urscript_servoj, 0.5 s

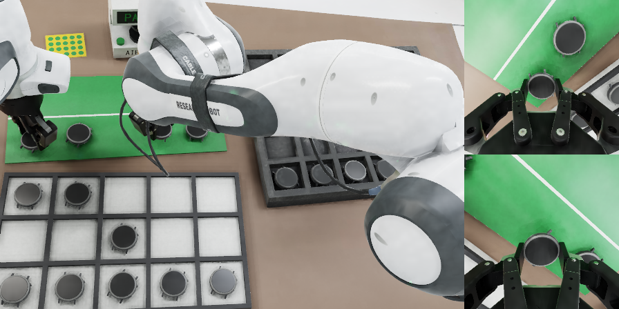R joints 23 31 14 -94 -7 124 -6, 546 -6 45, -3 1 -100, 72 -69 -3, 46. L joints -14 11 -9 -125 1 135 22, 519 225 33, -1 -1 -100, -68 -74 2, 46. Camera 3 -1 858, 51 -15 -85, -4 -99 15
servoj([0.3989, 0.5351, 0.2422, -1.6454, -0.1169, 2.1586, -0.1049]) # right
rq_move(120) # right
servoj([-0.2427, 0.1891, -0.1632, -2.1893, 0.0223, 2.3616, 0.3843]) # left
rq_move(121) # left

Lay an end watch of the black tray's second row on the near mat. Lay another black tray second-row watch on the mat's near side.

servoj([0.4127, 0.5936, 0.2269, -1.6238, -0.1567, 2.2090, -0.0946]) # right
rq_move(237) # right
servoj([-0.2461, 0.2310, -0.1532, -2.1642, 0.0576, 2.3924, 0.3730]) # left
rq_move(237) # left
